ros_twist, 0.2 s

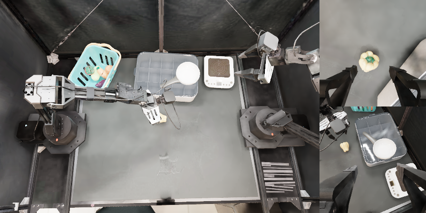R 138 -270 371, 27 74 -62, 95 -32 3, 71. L 60 47 90, 5 -16 -99, 94 33 -1, 68. Camera -271 22 1069, 35 -1 -94, -3 -100 0

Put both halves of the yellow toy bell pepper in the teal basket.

right_twist: {linear: {x: 0.000, y: 0.000, z: 0.000}, angular: {x: 0.00, y: 0.00, z: 0.00}}
right_gripper: {position: 0.071}
left_twist: {linear: {x: -0.017, y: -0.020, z: -0.009}, angular: {x: -0.04, y: 0.04, z: 0.05}}
left_gripper: {position: 0.068}
